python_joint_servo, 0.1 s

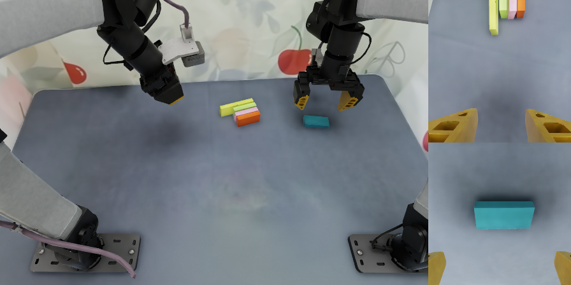R joints 17 117 94 -77 -2 22, 328 -202 71, -18 -1 -98, -8 -100 3, 85. L joints -19 91 75 -57 21 51, 307 144 144, 14 -42 -90, -95 -31 0, 37. Camera -100 59 542, 56 0 -83, 0 -100 0
right.servo_j([0.296, 2.037, 1.632, -1.347, -0.031, 0.380])
right.gripper.move(0.085)
left.servo_j([-0.325, 1.595, 1.301, -0.994, 0.372, 0.882])
left.gripper.move(0.037)

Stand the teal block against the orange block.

right.servo_j([0.230, 2.277, 1.957, -1.580, -0.096, 0.329])
right.gripper.move(0.086)
